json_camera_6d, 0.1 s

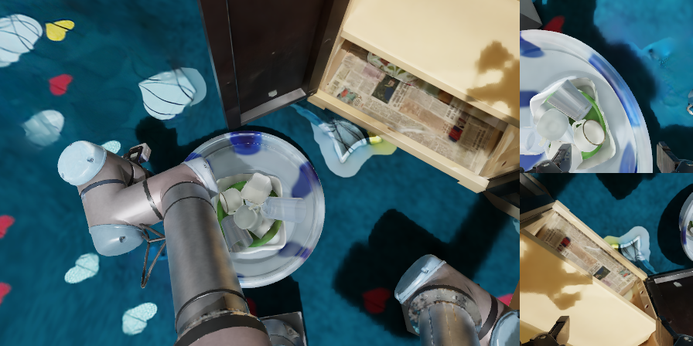R 463 -111 523, -10 -23 97, -99 15 -7, 88. L -213 64 866, 28 26 92, -91 -22 34, 87. Camera 1101, 0 -25 -97
{"right": {"position": [0.463, -0.111, 0.523], "rotation": [0.134, 0.961, 0.241, -0.986, 0.154, -0.066], "gripper": 0.088}, "left": {"position": [-0.213, 0.064, 0.866], "rotation": [-0.291, 0.940, -0.179, -0.914, -0.217, 0.342], "gripper": 0.087}}

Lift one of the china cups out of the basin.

{"right": {"position": [0.463, -0.111, 0.523], "rotation": [0.134, 0.961, 0.241, -0.986, 0.154, -0.066], "gripper": 0.088}, "left": {"position": [-0.110, 0.077, 0.887], "rotation": [-0.648, 0.759, -0.061, -0.676, -0.536, 0.505], "gripper": 0.088}}
